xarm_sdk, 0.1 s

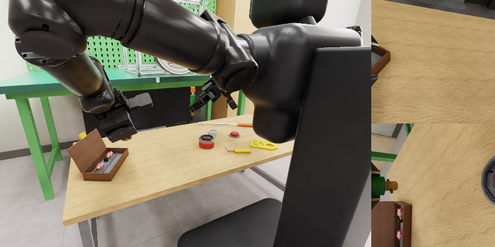R 436 67 -109, 32 69 -65, -91 42 0, 22. L 379 394 -167, 59 -32 -74, -80 -7 -60, 31. Camera -348 493 120, 85 -42 -33, -44 -90 0
right.set_servo_cartesian([435.7, 67.2, -109.4, 179.9, 49.6, -115.1])
right.set_gripper_position(166)
left.set_servo_cartesian([378.8, 393.6, -166.6, -141.0, -17.3, -98.7])
left.set_gripper_position(234)

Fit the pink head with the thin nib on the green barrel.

right.set_servo_cartesian([435.7, 67.1, -109.5, 179.9, 49.6, -115.1])
right.set_gripper_position(65)
left.set_servo_cartesian([374.4, 435.9, -182.0, -149.1, -21.0, -79.9])
left.set_gripper_position(230)
